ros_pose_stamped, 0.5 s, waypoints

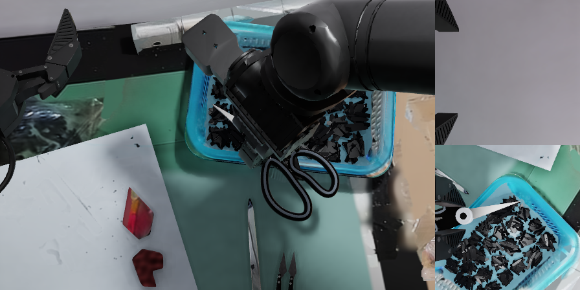R 350 -72 134, 2 -5 -100, 67 -74 5, 33. L 481 233 277, 96 -14 -25, -15 -99 -2, 108. Camera 149 -10 974, 23 1 -97, 5 -100 0
right_pose: {position: {x: 0.3504, y: -0.0722, z: 0.1340}, orientation: {x: 0.933, y: 0.358, z: -0.001, w: 0.027}}
right_gripper: {position: 0.0333}
left_pose: {position: {x: 0.4810, y: 0.2332, z: 0.2765}, orientation: {x: 0.789, y: -0.066, z: 0.610, w: 0.041}}
left_gripper: {position: 0.1078}

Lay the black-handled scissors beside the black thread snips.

right_pose: {position: {x: 0.2807, y: -0.1246, z: 0.1299}, orientation: {x: 0.940, y: 0.340, z: -0.004, w: 0.023}}
right_gripper: {position: 0.0000}
